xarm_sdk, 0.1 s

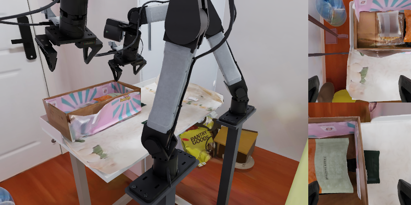R 389 18 151, 39 -8 -92, -6 -100 6, 97. L 274 306 271, 43 0 -90, 0 -100 0, 98. Camera -276 573 401, 62 -68 -40, -74 -67 -1
right.set_servo_cartesian([389.2, 18.1, 151.0, 176.2, -23.2, -2.0])
right.set_gripper_position(838)
left.set_servo_cartesian([273.8, 305.7, 271.1, 179.8, -25.8, 0.1])
left.set_gripper_position(848)

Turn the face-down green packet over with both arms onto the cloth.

right.set_servo_cartesian([367.7, -51.7, 149.6, 180.7, -21.1, -2.5])
right.set_gripper_position(841)
left.set_servo_cartesian([273.6, 305.7, 271.0, 179.9, -25.7, 0.0])
left.set_gripper_position(850)
